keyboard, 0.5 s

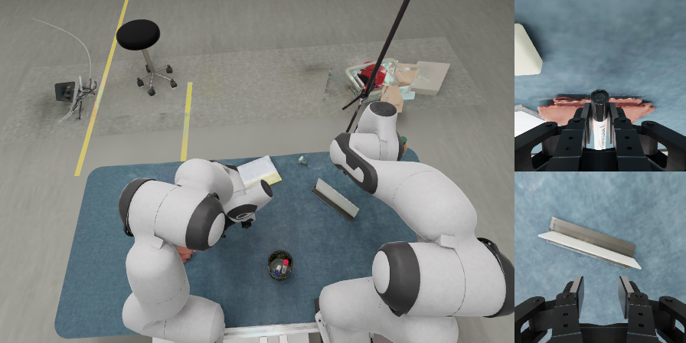R 316 937 560, 0 100 0, 91 0 -42, 32. L -215 1138 427, -70 69 -18, 22 -4 -97, 15. Camera 1192, -2 85 52, 100 2 0

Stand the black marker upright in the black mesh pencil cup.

L> d59 r68 s24 k9 e11 l26 x15
